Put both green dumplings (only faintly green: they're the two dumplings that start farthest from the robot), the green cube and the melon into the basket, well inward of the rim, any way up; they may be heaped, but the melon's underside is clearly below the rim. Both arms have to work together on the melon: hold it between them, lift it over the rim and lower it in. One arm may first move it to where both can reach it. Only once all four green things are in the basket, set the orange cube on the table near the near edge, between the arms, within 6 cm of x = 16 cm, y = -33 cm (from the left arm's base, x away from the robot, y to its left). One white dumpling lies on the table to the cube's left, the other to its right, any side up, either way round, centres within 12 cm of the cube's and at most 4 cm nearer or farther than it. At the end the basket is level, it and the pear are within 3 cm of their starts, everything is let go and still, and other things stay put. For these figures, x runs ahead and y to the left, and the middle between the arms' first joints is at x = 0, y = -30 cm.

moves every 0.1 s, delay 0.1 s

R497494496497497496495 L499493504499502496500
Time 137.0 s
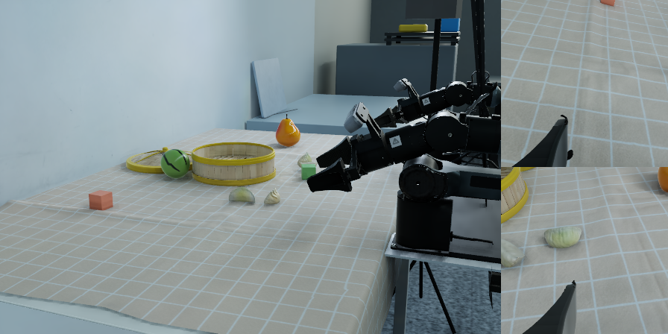C515 R584567633416541536542507590100 L525565491413539530527487595100

R493489491495495493500 L498487508498504491500
R485481486492491488491 L492478515496506486494
R479476483493489484493 L487473521494507482494
R472478479492488483490 L480476527493508481489
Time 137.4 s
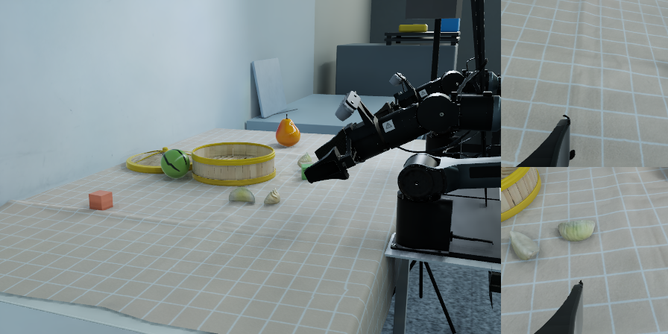C515 R580562629419553525536510593089 L523559495421552533531487594095

R469482478493489482492 L476482531492507481489
R475488483495493486500 L481489524494505486491
R475492485498495487492 L480495525494504488489
R472496485499494487494 L478500528493505487490
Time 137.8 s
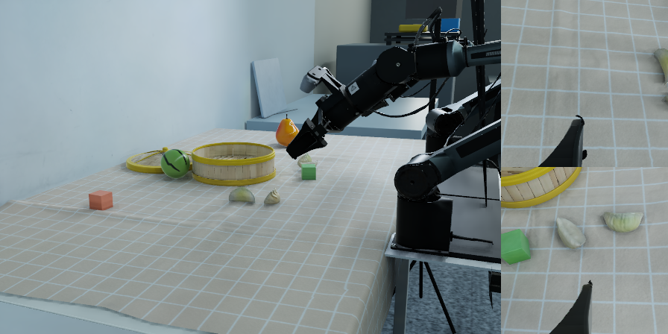C515 R571557622428568511527513596078 L516554504434568533535489593078

R469497482499493486500 L477502532493505487495
R468500479499493487492 L477505533493505488493
R468503475500493487494 L479510534493504489494
R468506473500493486500 L479512534493504489500
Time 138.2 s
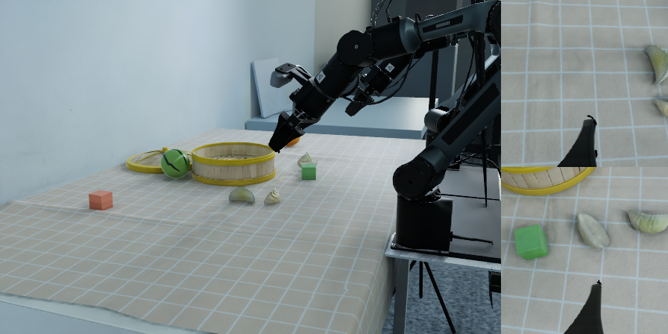C515 R560557615439579504520510597070 L508556515447579531540491591069

R477504481500495490500 L485509525495503492500
R478508481501495491500 L486513524494503492500
R478512476502495490500 L487516528494504492500
R474514471502494489500 L485521532493504491500
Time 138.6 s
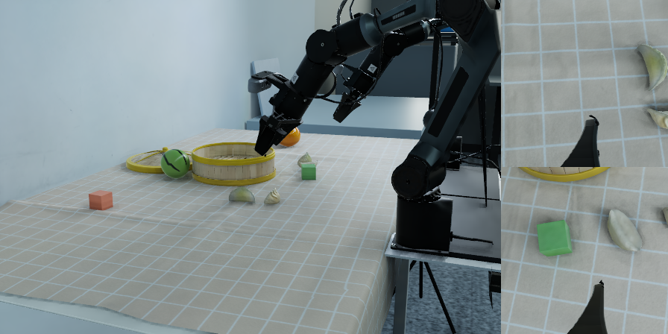C515 R552561607449586501515508599070 L503561524456586526543494590069

R481510479502496492500 L489516524495503494500
R482512480503496492500 L491518523495502494500
R484514479503497492500 L492519523494502494500
R484515478503497493500 L492520523494502494500
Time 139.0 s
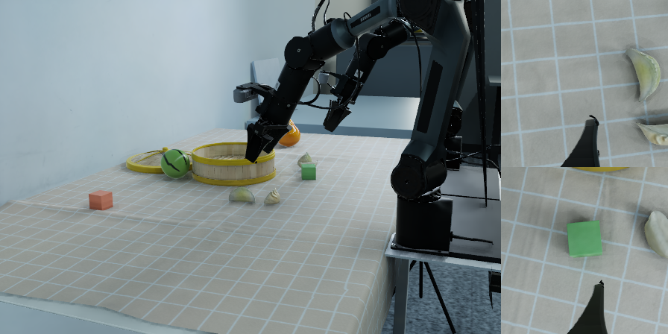C515 R545566599458591500511505599070 L499567532464591522545497589069

R486513482503497494500 L494518520495502495500
R489509487503497495500 L496514515496502497500
R492507490503498496500 L497511512497501497500
R494507492503498497500 L498510510498501498500
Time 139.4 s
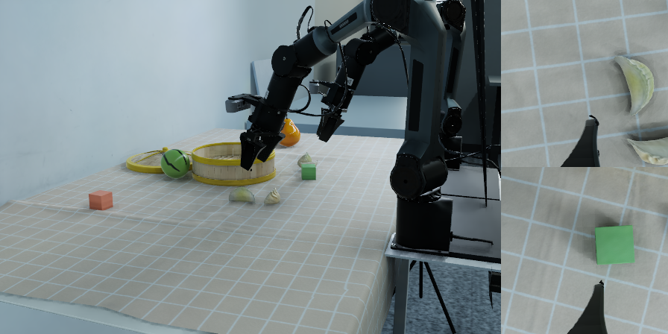C515 R542570593464593500508503600070 L497572537468593518547499588069

R495506493502499497500 L498509509498501498500
R495506494502499498500 L499508508
R496505495502499498500 L499507508498500498500
R496505494502499498500 L499506508
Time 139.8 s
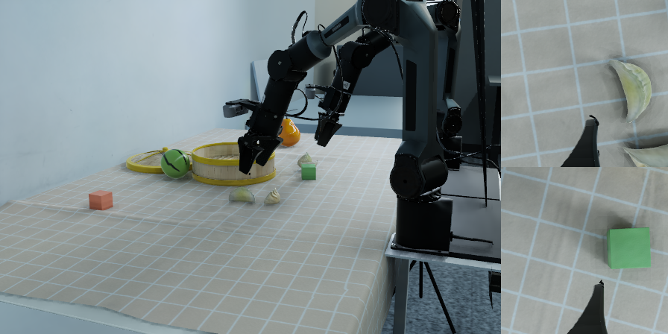C515 R540572590466594501507502600070 L497575539470594517548500588069

R495504495503498498500 L499507508498501498500
R496503496502499498500 L499506506
R497502499 L500504504
L501502503
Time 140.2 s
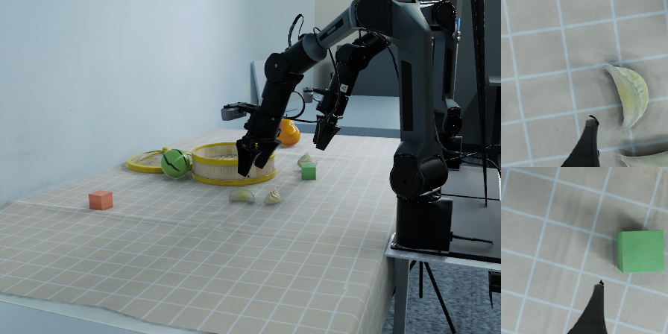C515 R539573589468595501506501600070 L496577541471594516548500588069

L501501502
L501501502
L501501502
L501501502
hold
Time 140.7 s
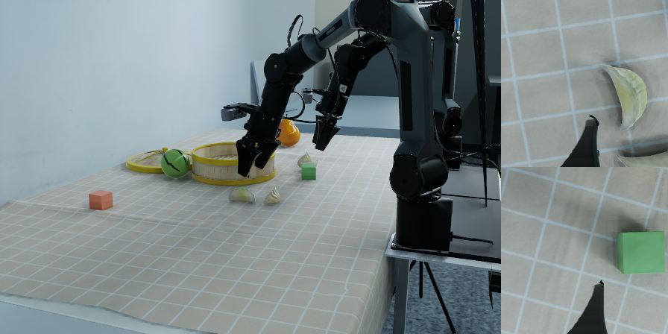C515 R539573589468595501506500600070 L496577541471595515549501587069

hold
hold
hold
R496513500500499500494 L499503500500496500500
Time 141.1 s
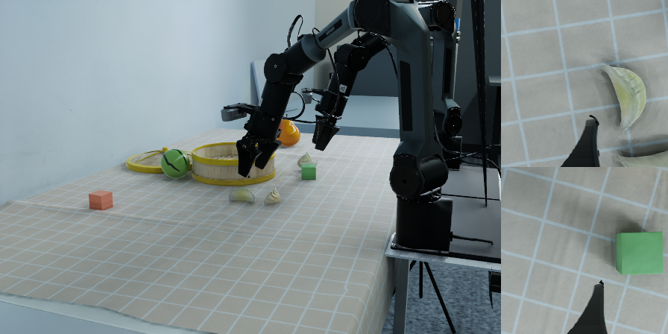C515 R539573589468595502506500600070 L496577541472595515549501587069

R491527500500498500494 L498506501500492500500
R487537500500498501494 L496510501500487500495
R486542501 L495511501500484500495
R488534503 L495509501500486501500
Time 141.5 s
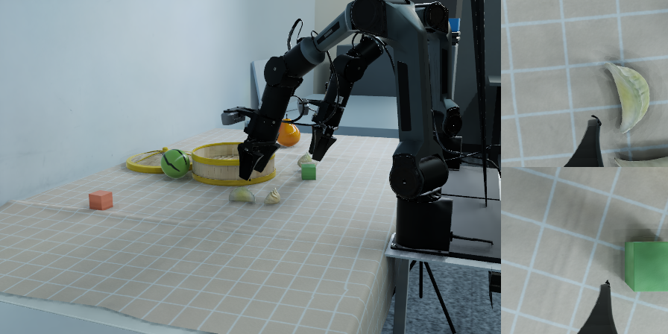C515 R536583588469595502503499600062 L496580542471595511539501592064

R490527503 L495510501501484501500
R491523503 L494512501501482501500
R495516503 L492516501501486501493
R498509503 L492516502501492501493
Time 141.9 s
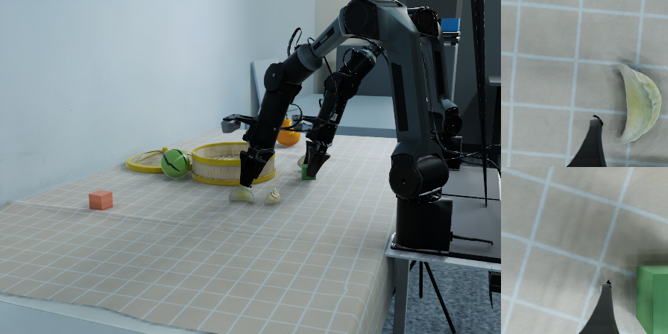C515 R533591588468595502503499600062 L495584542469595505522502598061

R500503503 L492515502501496501500
R500502503 L492512503
R500502503 L493508502
R500502503 L493506502
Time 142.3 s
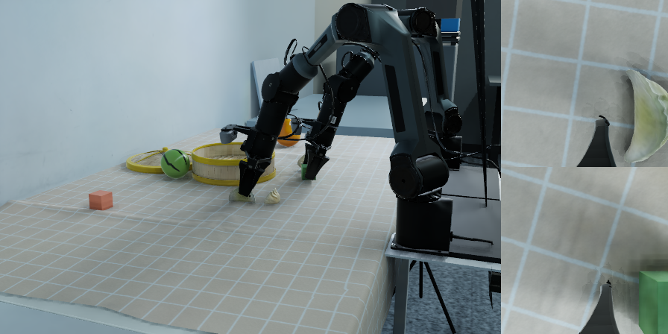C515 R533592588468595502503499600061 L494589542469595504520502598058

R501502502 L494506502
R501501501 L493507501
L493507501
L493506500
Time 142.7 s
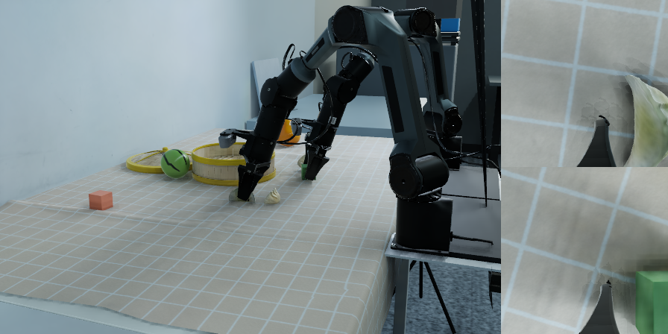C515 R533592589468595502503499600061 L493592543469595504520502598058

R500500500500500500485 L495503500501499501484
R500500500500500500485 L496501500501499501484
R500500500500500500493 L496500500501499501493
L496499500
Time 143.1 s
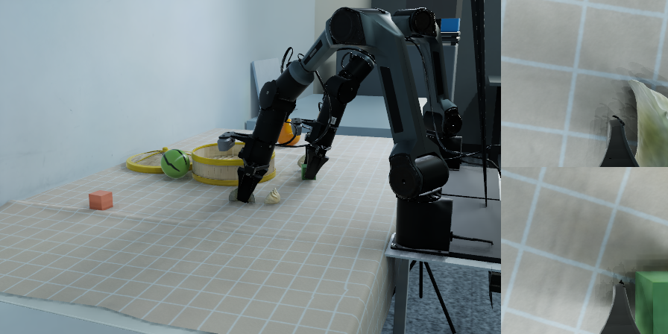C515 R533592589468595502503499600047 L492593543469595504520502598043

L496499500
L496499500
R500500500500500500479 L497499500501499501471
R500500500500500500479 L498499500501499501471
R500500500500500500490 L499499500501500501485
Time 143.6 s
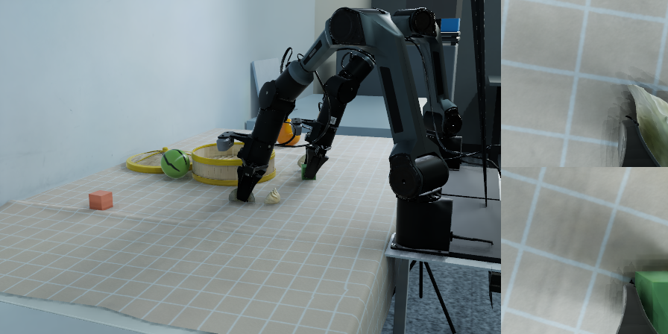C515 R533592589468595502503499600032 L492592543468595504519502598023

R500500500500500500494 L499500500500500500492
R500500500500500500494 L500500499500500500492
R500500500500500500494 L501500499500500500492
R500500500500500500504
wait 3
R499487500 L501500499500500500505
R498475500
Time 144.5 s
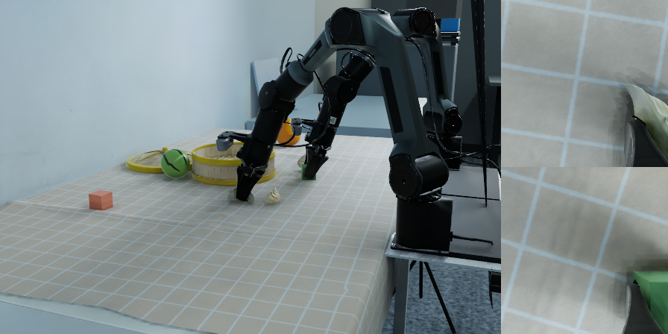C515 R533592589468595502503499600032 L491593543468595505519501598022

R490464501500502500500
R483456501499503500500
R480457502499503500500
R477460502499503500500
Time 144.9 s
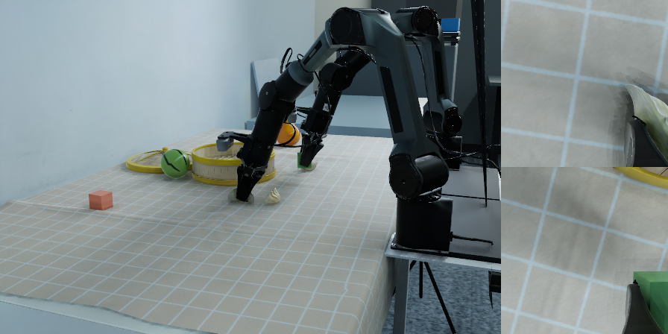C515 R528581590468595503507499600032 L491593543468595505519501598022

R474463503500503500500
R471467503500504499500
R468474504500504498500
R466479505500503498500
